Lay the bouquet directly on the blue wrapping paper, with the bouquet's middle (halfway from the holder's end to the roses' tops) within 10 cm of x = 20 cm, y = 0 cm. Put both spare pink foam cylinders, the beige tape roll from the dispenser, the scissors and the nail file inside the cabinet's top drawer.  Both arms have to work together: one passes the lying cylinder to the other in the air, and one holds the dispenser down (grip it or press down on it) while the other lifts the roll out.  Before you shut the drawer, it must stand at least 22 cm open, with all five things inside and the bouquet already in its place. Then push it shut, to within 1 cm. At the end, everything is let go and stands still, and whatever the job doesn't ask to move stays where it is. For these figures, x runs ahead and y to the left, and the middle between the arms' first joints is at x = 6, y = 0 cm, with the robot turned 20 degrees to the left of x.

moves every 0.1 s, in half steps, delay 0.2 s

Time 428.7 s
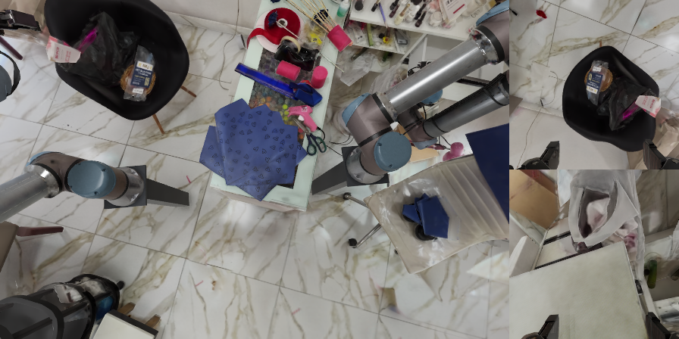C580 R693773405543570557420499561088 L348648371495588548400500491088

R494494448494502504500
R494494448496502504500
R494494448496502504500
R494494448
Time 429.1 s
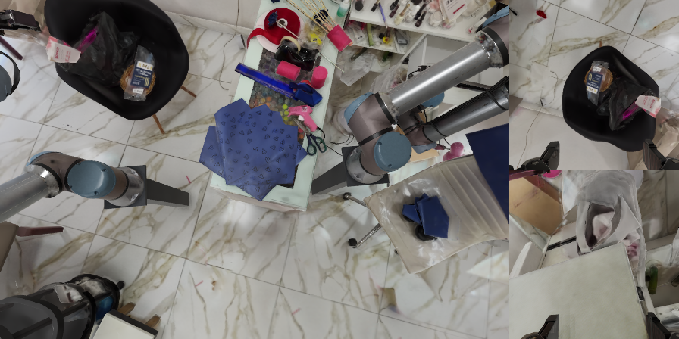C580 R691773399542572556420500560088 L348648371495588548400500491088

R494494448496502502500
R494492450496502502500
R498494460
R501494472
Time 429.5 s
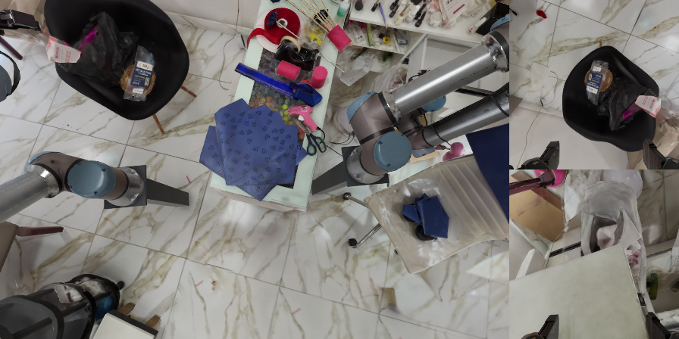C580 R690772393541574554420499561088 L348648371495588548400500491088

R491494486
R482494495
R476496501
R478486501492498506500
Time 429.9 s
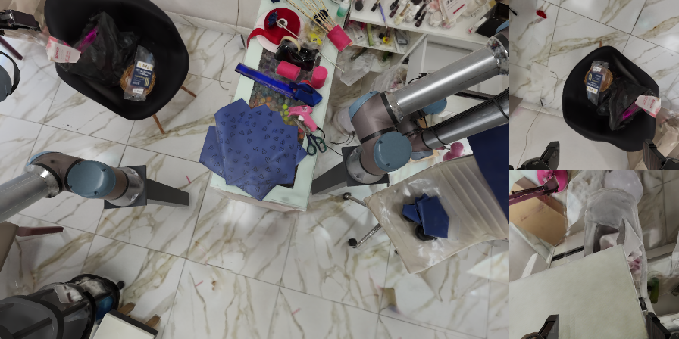C580 R689772390541574553421500561088 L348648371495588548400500491088

R480476503486494509500
R486464499479492515500
R490462500477492515500
R492458498475492515500
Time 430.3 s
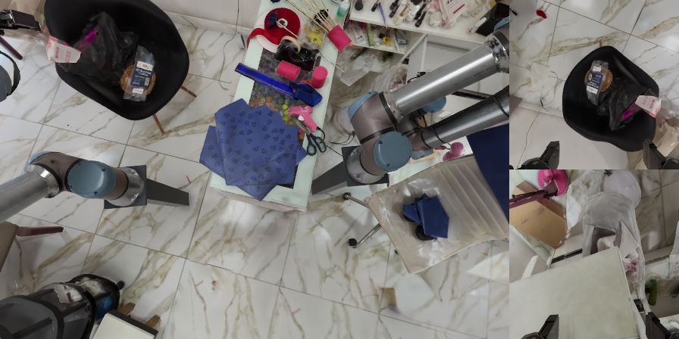C580 R687770390538577551420500560088 L348648371495588548400500491088

R492456498473492517500
R494454498473492517500
R494456498475492515500
R494454498475492517500
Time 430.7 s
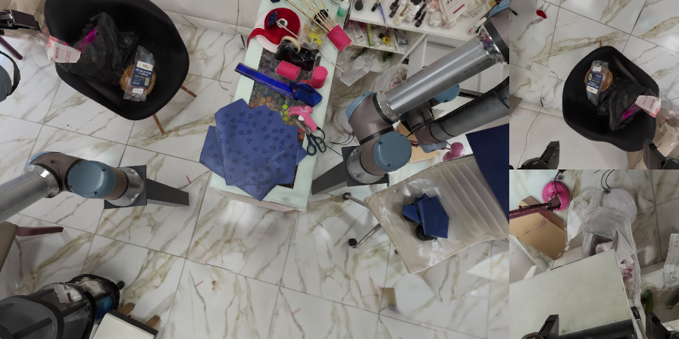C580 R686766390531584544418500558088 L348648371495588548400500491088

R494454498475492517500
R494452496473492517500
R496454496475492517500
R496452496475492517500
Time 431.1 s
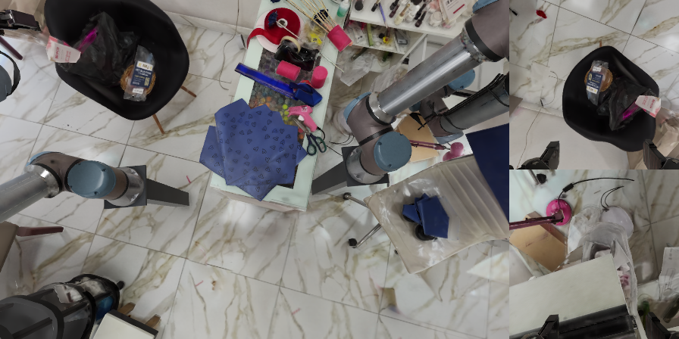C580 R685761390524591535416500555088 L348648371495588548400500491088

R496452498473492517500
R494450498473490517500
R494454498475492515500
R496466498481494511500
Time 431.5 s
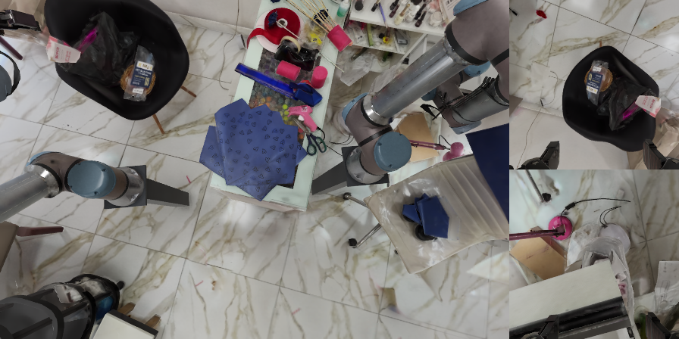C580 R685755389516595526415500552088 L348648371495588548400500491088

R498476498488496507500
R498486500494498504500
R500492500
R500494500
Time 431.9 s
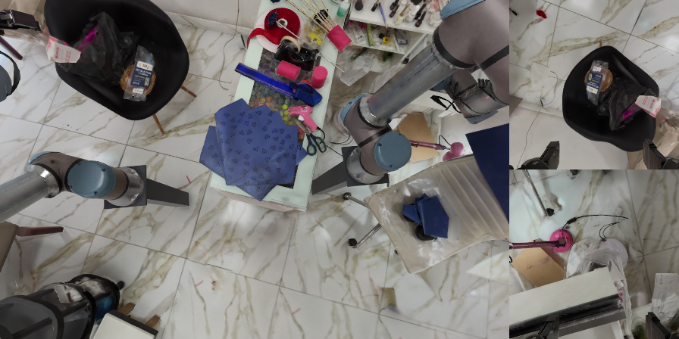C580 R684752389511598519414500550088 L348648371495588548400500491088

hold
hold
hold
hold
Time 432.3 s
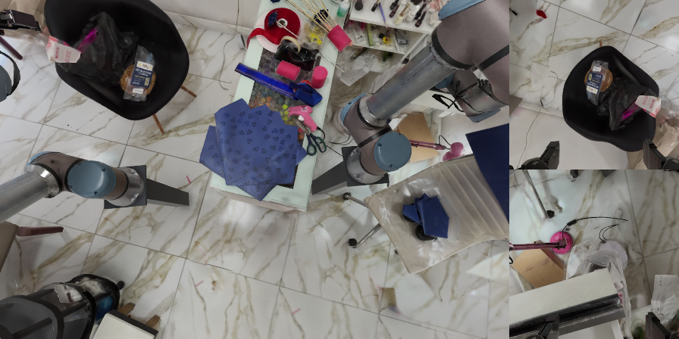C580 R684751389510598518413500550088 L348648371495588548400500491088

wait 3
R492500506
R469494523500496502500
R434486545498494504500
R389476569496490508500
R342464591494486510500
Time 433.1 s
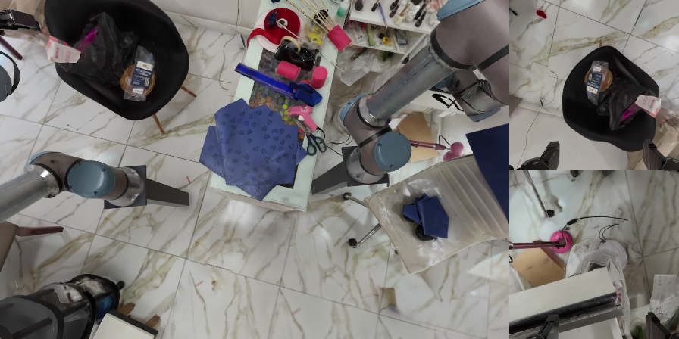C580 R682751391510598518413500549088 L348648371495588548400500491088

R295452602491482512500
R251442600489480512500
R296452575492484508500
R269446561492482508500
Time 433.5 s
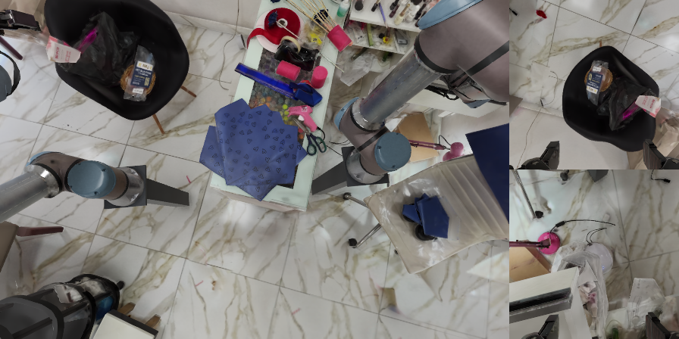C580 R663746402505599516410497544088 L348648371495588548400500491088

R244440544490480508500
R292450528492484506500
R261442511488482505500
R242436488488480503500
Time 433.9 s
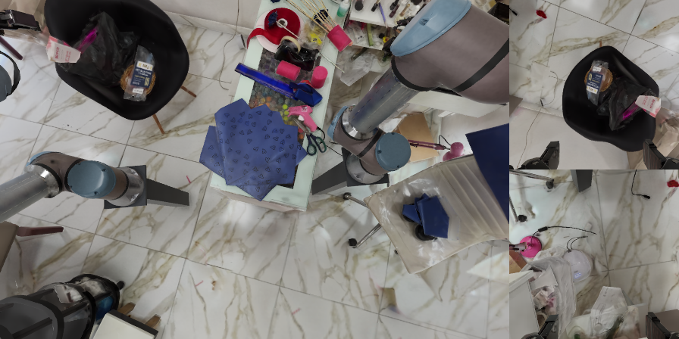C580 R631739410500599512407496536088 L348648371495588548400500491088

R293448482490484502500
R276444461488482501500
R273440439488480499500
R264436419488480497500
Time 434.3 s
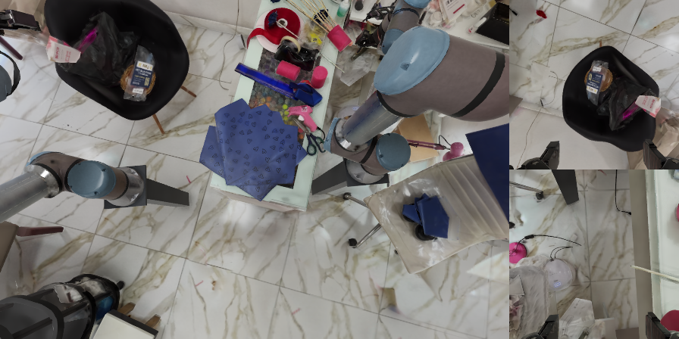C580 R606733409498600508405496530088 L348648371495588548400500491088

R317448429490484498500
R332450420490484498500
R354456417492486498500
R374460420492488498500
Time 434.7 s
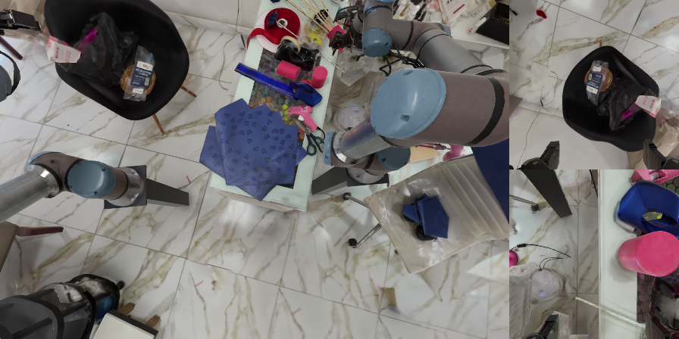C580 R579725399498600503402498522088 L348648371495588548400500491088

R401468433494490498500
R436478453496494498500
R463486472
R481492485
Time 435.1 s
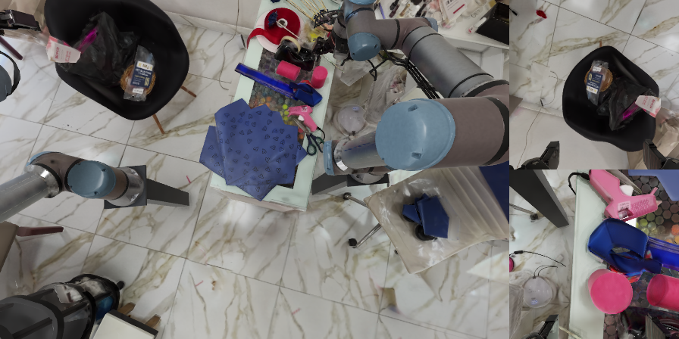C580 R566721392499600500402499518088 L348648371495588548400500491088

R492496494
R496498496
hold
hold
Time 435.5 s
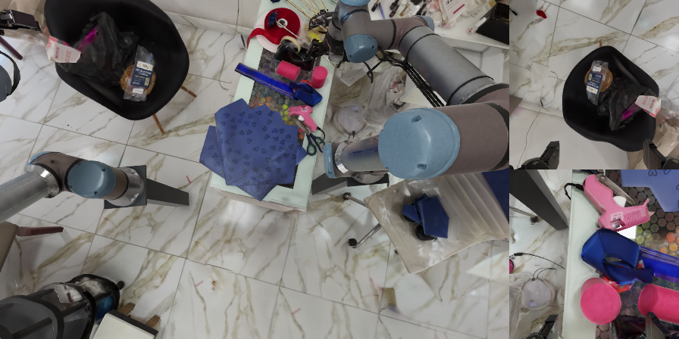C580 R564720390500600500401500517088 L348648371495588548400500491088

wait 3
R500512500
R500524500
R500536500
R498546498
R498550496
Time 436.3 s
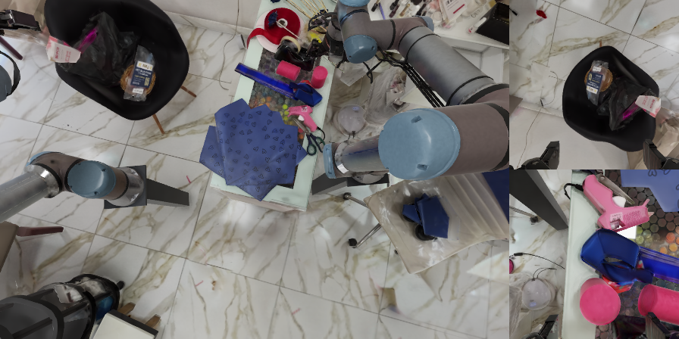C580 R564722390500600500401500517088 L348648371495588548400500491088

R498544496
R498544496
R500546498
R500548498
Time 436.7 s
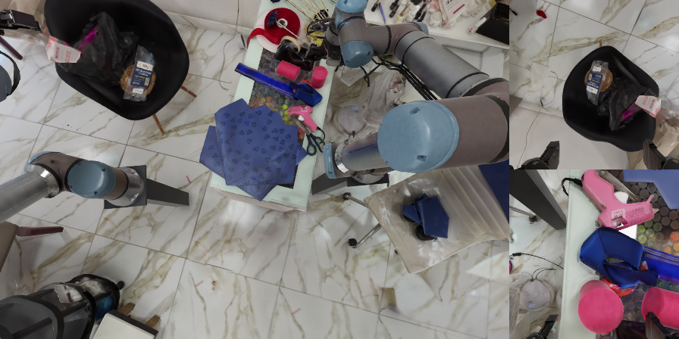C580 R564727390500600500401500517088 L348648371495588548400500491088

R500550498
R500552498
R500544498
R500540498
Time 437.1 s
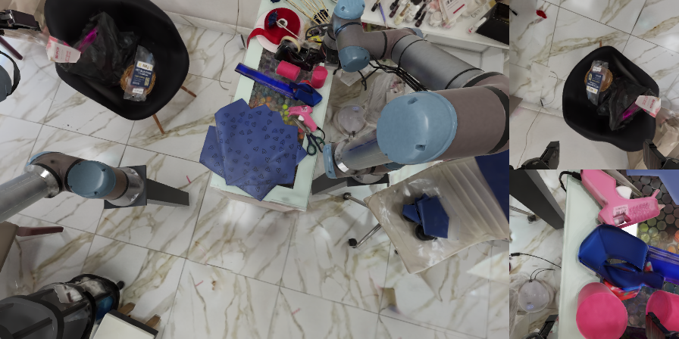C580 R564733390500600500401500517088 L348648371495588548400500491088

R500536498
R500526498500500500460
R500518498500500500460
R500512498500500500460
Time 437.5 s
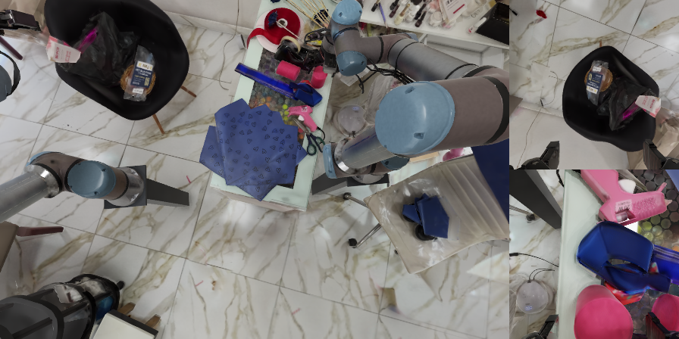C580 R564737390500600500401500517088 L348648371495588548400500491088

R500508498
R500506498500500500460
R500504500500500500460
R500502500500500500460
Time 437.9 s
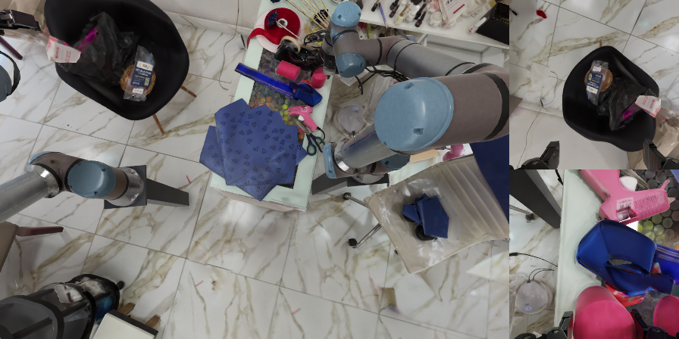C580 R564738390500600500401500517055 L348648371495588548400500491088

R500500500500500500460
R500500500500500500460
hold
hold
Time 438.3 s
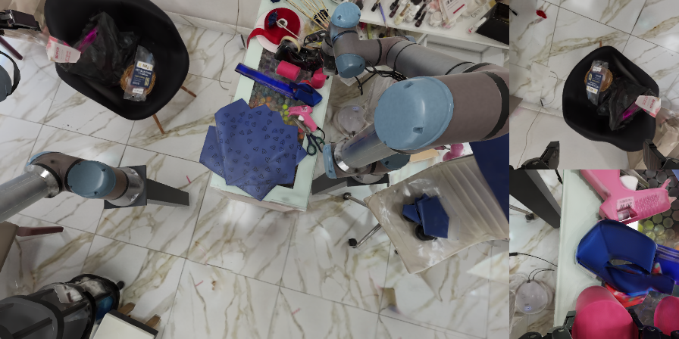C580 R564738389500600500401500517055 L348648371495588548400500491088

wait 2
R500488500
R500476500
R500464500
R500454502
R500450502
R500448502
R500456502
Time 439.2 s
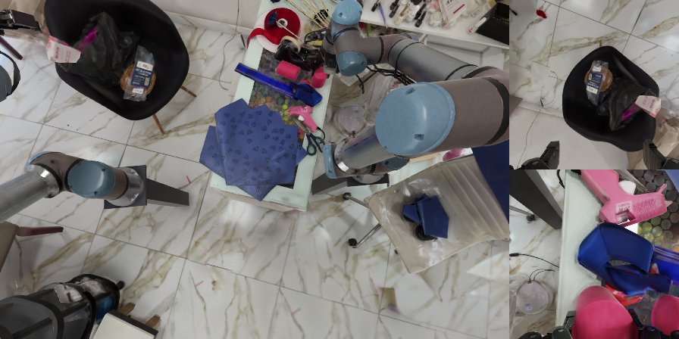C580 R564734389500600500401500517055 L348648371495588548400500491088

R500456502
R500456502
R500452502
R500450502
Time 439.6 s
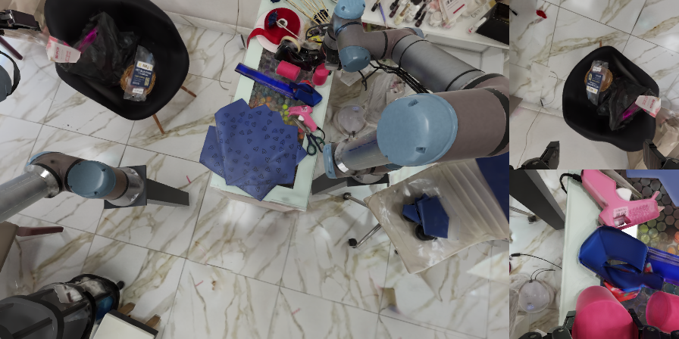C580 R564729389500600500401500517055 L348648371495588548400500491088

R500448502
R500448502
R500456502
R500456502
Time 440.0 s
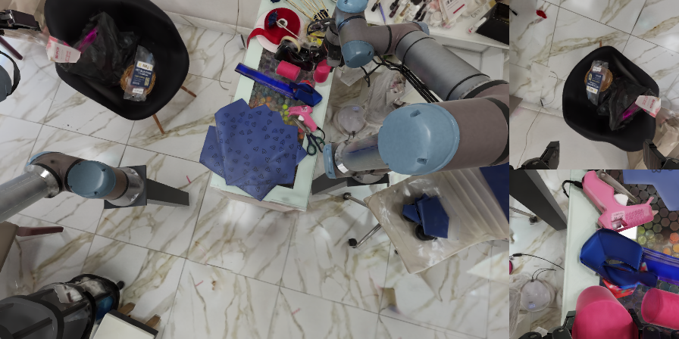C580 R564723389500600500401500517055 L348648371495588548400500491088

R500456502
R500452502
R500450502
R500448502
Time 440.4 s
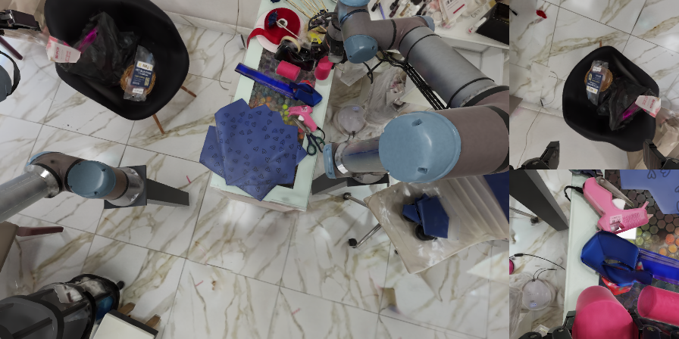C580 R564719389500600500401500517055 L348648371495588548400500491088

R500448502
R500456502
R500456502
R500456502
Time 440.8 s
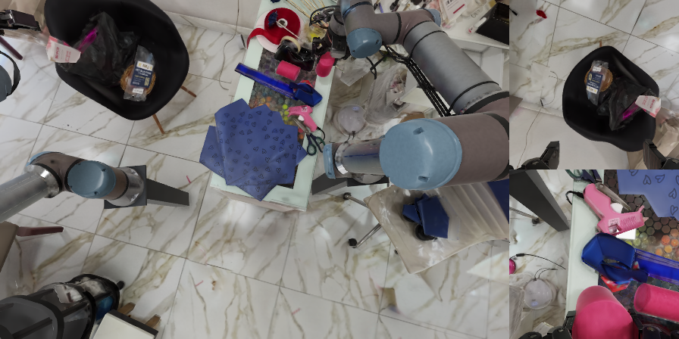C580 R564713389500600500401500517055 L348648371495588548400500491088

R500452502
R500450502
R500448502
R500448502
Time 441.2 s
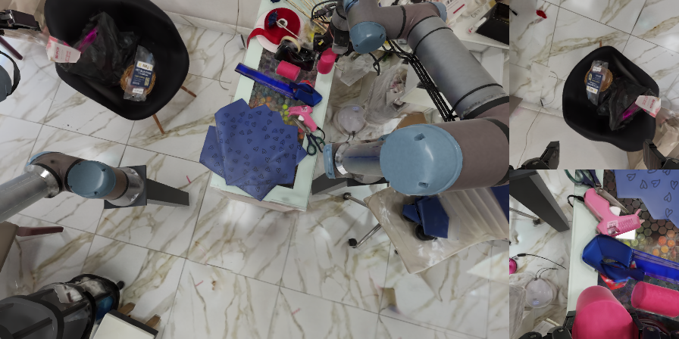C580 R564707389500600500401500517054 L348648371495588548400500491088

R500456500
R500468500
R500478500
R500488502
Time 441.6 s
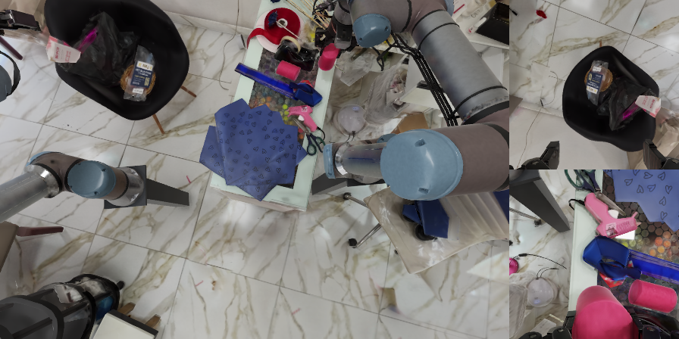C580 R564702389500600500401500517054 L348648371495588548400500491088

R500492502
R500494502
R500496502
hold
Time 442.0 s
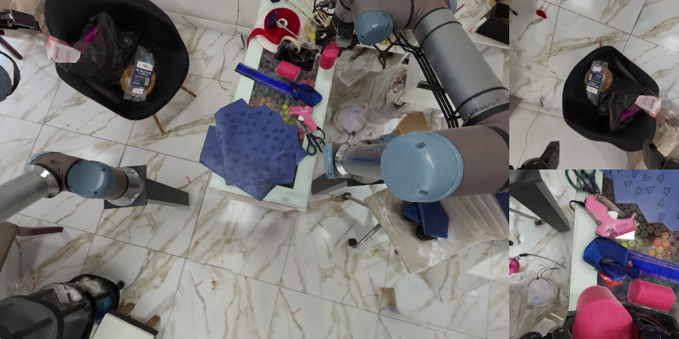C580 R564701389500600500401500517054 L348648371495588548400500491088

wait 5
R506502506
R523506529
R551512562
R591522604
R639534643500504500490
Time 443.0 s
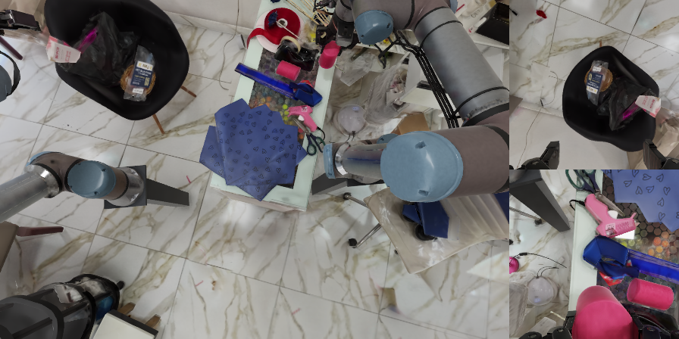C580 R565701391500600500401500516054 L348648371495588548400500491088

R692548671
R664542640
R709554648
R759570648500506500490
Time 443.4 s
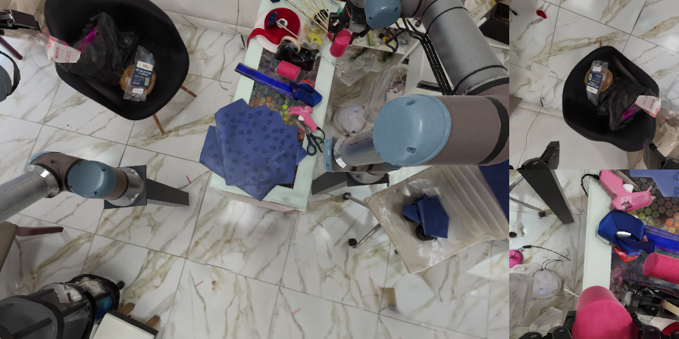C580 R584706410500600500402500517054 L348648371495588548400500491088

R719560616
R777578613
R713562576
R777582571500504500490
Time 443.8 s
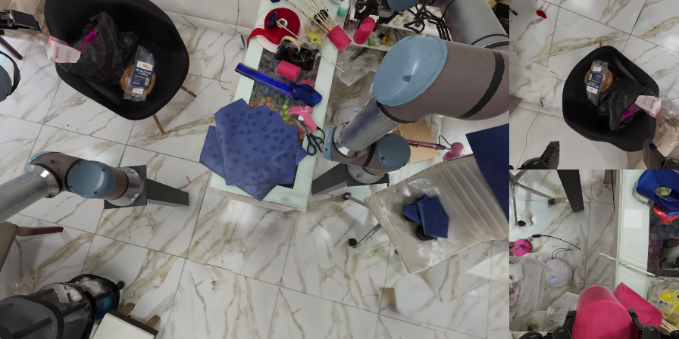C580 R608712425499600500402499519054 L348648371495588548400500491088

R716566546
R787590536500504500490
R723572521
R792598500498504500490
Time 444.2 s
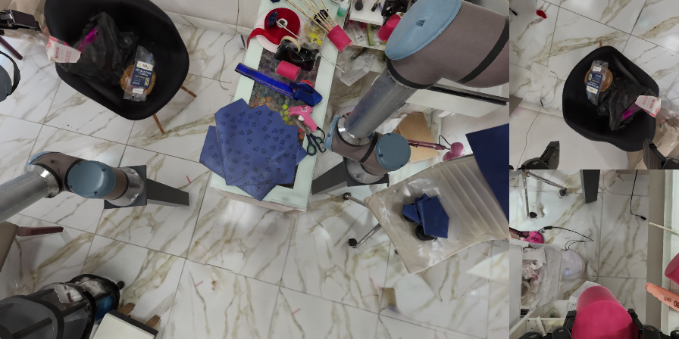C580 R636721433499600500402499520054 L348648371495588548400500491088

R729578493
R792606464498504500490
R726584463
R782610429500504500490
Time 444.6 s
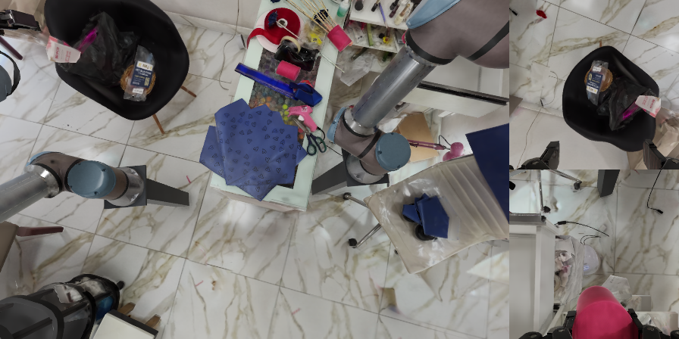C580 R667731434499600500402499521054 L348648371495588548400500491088

R715586438
R761610402500504500490
R698586417
R734608381
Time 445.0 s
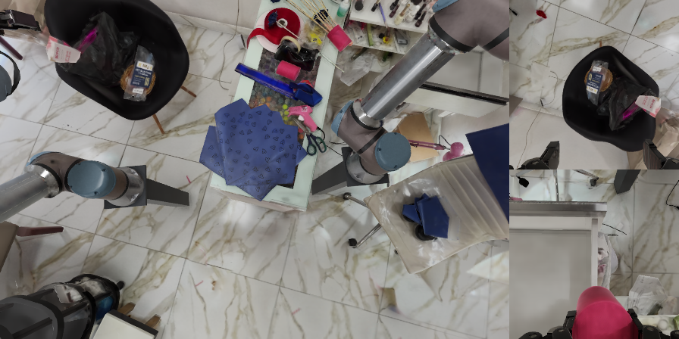C580 R697742427499600500402499522054 L348648371495588548400500491088

R675584404
R700602371500504500490
R705610351
R664590374
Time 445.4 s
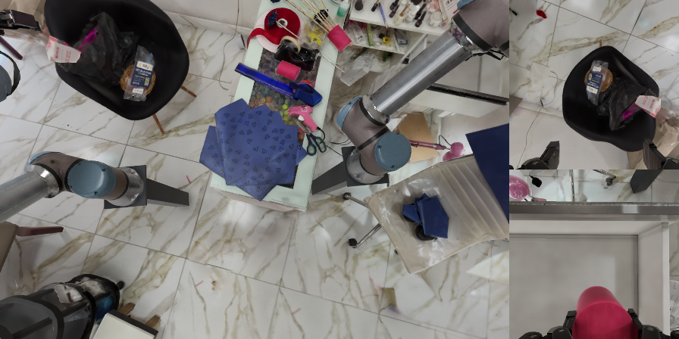C580 R722753416499600500403499523054 L348648371495588548400500491088

R657592365
R632582376500504500490
R605568395
R574548423
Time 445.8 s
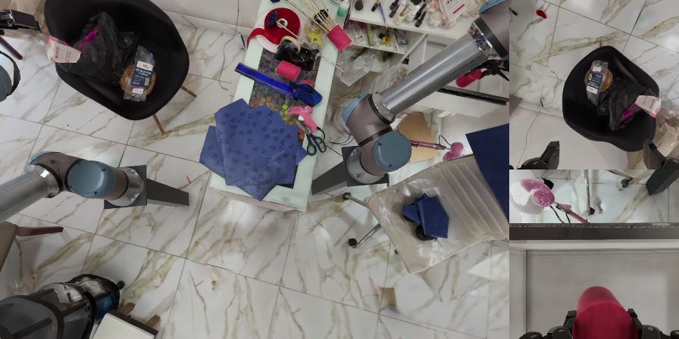C580 R742764400499600500403499524054 L348648371495588548400500491088

R544530452
R523518471
R513510485
R507506488
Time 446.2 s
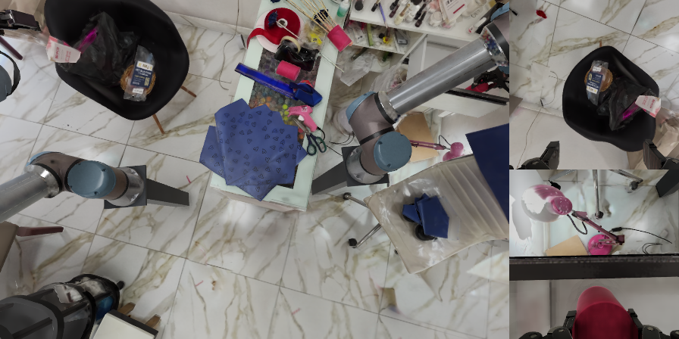C580 R750770392500600500403499525054 L348648371495588548400500491088

R504504492
R502504494
R502502496
hold
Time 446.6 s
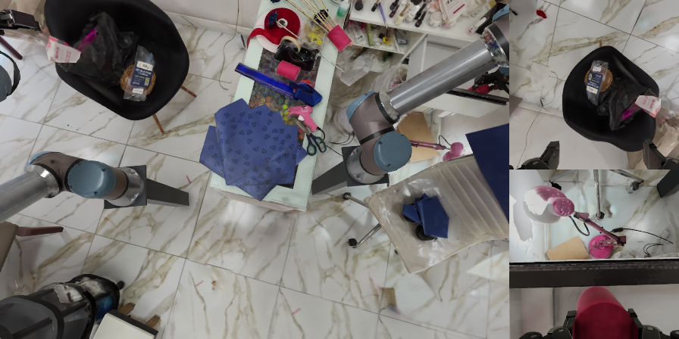C580 R751770391500600500403499525054 L348648371495588548400500491088

hold
hold
hold
hold
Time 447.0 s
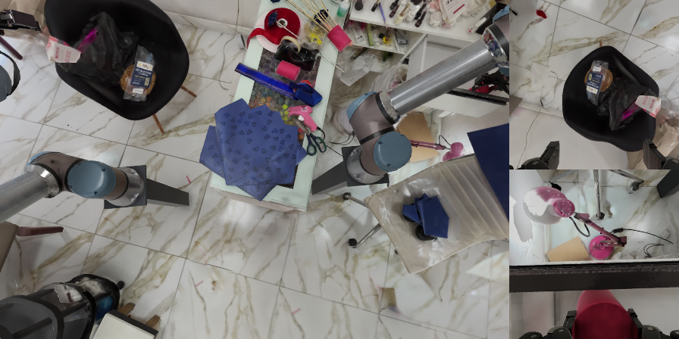C580 R751771391500600500403499525054 L348648371495588548400500491088

R498512502
R498524502
R498536502
R498544502
R498548500
R498542500
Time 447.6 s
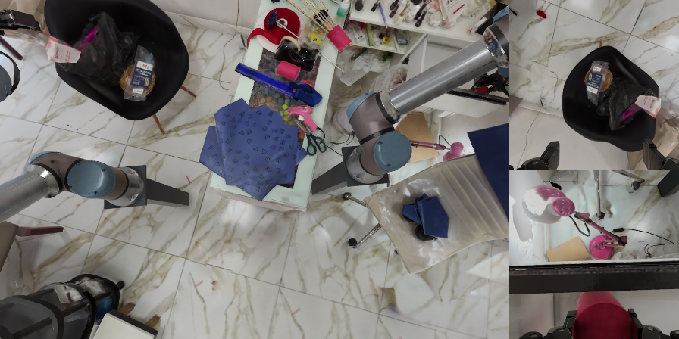C580 R751774391500600500403500525054 L348648371495588548400500491088

R498538500
R498536500
R498526500
R498518500
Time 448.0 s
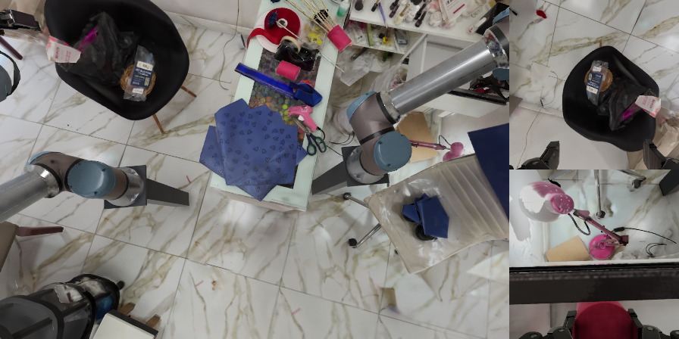C580 R751778391500600500403500525054 L348648371495588548400500491088

R498512500500500500516
R498506500500500500516
R498504500500500500516
R498502500500500500516
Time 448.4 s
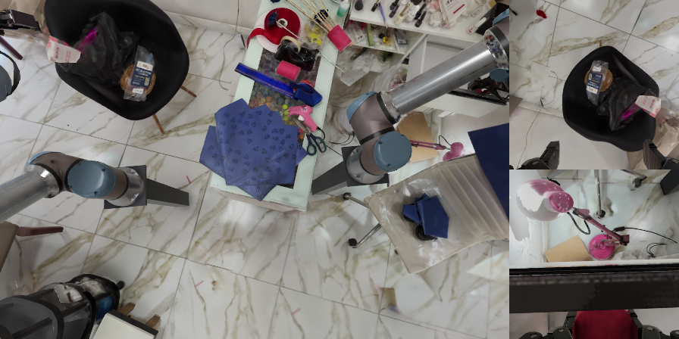C580 R751780391500600500403500525054 L348648371495588548400500491088

R498500500500500500516
hold
hold
hold
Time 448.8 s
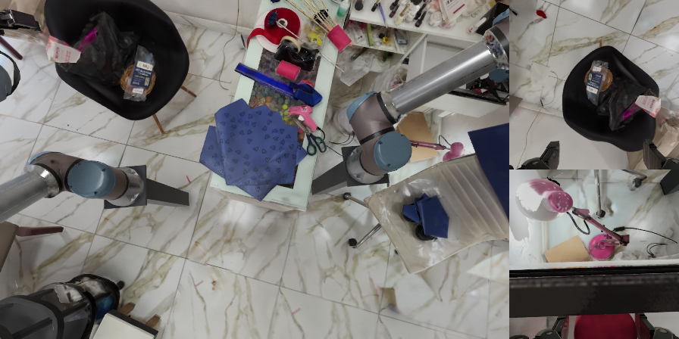C580 R751781391500600500403500525070 L348648371495588548400500491088

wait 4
R500486502
R500474502
R500464502
R500458502
R500454502
R500452502
